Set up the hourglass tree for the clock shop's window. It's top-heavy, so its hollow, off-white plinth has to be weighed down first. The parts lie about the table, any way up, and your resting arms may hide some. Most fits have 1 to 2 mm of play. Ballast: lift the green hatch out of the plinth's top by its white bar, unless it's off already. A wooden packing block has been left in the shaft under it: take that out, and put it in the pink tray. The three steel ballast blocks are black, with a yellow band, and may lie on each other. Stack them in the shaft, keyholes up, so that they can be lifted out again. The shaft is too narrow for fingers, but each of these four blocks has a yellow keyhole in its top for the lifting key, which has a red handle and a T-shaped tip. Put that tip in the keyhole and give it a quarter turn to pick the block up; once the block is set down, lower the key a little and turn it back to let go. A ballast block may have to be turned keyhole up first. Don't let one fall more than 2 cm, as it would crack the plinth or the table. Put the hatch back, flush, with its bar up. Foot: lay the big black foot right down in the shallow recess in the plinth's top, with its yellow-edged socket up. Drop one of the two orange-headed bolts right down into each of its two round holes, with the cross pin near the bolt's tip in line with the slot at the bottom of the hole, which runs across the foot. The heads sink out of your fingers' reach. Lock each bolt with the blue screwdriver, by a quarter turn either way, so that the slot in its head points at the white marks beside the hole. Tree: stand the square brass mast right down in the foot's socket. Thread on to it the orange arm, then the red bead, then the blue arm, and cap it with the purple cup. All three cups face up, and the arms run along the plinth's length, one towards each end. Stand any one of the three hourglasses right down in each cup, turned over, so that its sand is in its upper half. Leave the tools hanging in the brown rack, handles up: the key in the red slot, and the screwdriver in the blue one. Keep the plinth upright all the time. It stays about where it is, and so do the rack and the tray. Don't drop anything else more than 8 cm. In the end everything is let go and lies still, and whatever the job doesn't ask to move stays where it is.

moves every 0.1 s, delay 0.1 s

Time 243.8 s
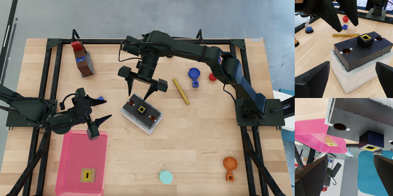C572 R493688309469565431595519475054 L468686298583542536540498409055

R516489476530480513500
R519486479532478514500
R520483481533477514500
R522480484533476514500
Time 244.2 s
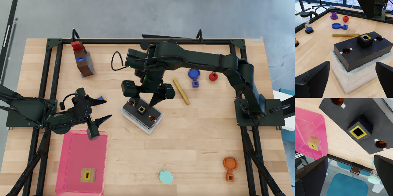C572 R500682299472584453591539515054 L468686298583542536540498409055

R523477488534476514500
R524476491533476514500
R524473493532477513500
R523471497531479512500
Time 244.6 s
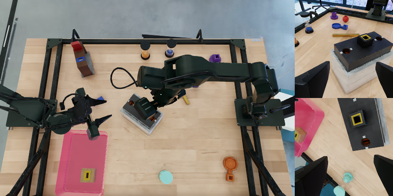C572 R508674294466592480572539557054 L468686298583542536540498409055

R522470499529481511500
R521472501527483510500
R520475502524486508500
R518478503521489507500
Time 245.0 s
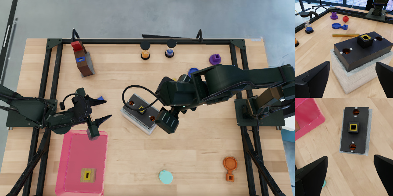C572 R517663293453588504546520587054 L468686298583542536540498409055

R515481503517491506500
R511485503512493504500
R506491502507496502500
R502497501503499501500
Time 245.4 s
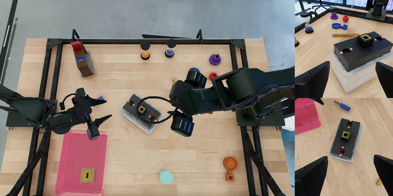C572 R523655294444581518532501595054 L468686298583542536540498409055

hold
hold
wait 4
L500502501501500502500
L502506502502500505500
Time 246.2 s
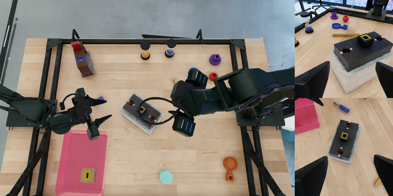C572 R524654294443580519531499595054 L468686298583542536540499409055

L504510505502500510500
L506517508503501515500
L505523511503500520500
L504528514502500524500
